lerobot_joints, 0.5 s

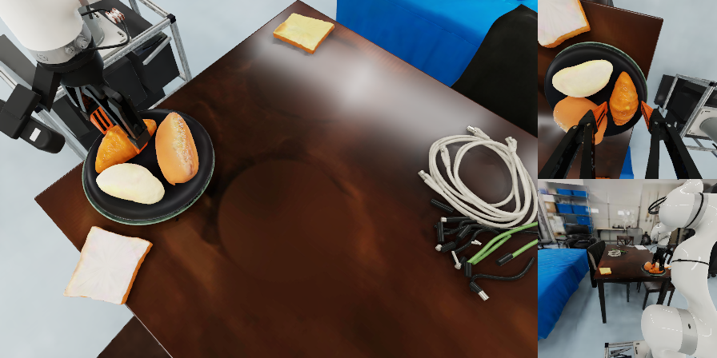R joints -17 -32 -84 0 -51 62, 604 -187 39, 1 0 -100, -98 -20 -1, 87. Camera 1087 -282 633, -31 33 -89, 74 68 0
{"j1.pos": -17.5, "j2.pos": -31.7, "j3.pos": -83.6, "j4.pos": -0.4, "j5.pos": -51.3, "j6.pos": 62.3, "grip.pos": 61}

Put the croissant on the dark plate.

{"j1.pos": -17.4, "j2.pos": -29.4, "j3.pos": -86.1, "j4.pos": -0.3, "j5.pos": -56.6, "j6.pos": 62.3, "grip.pos": 74}
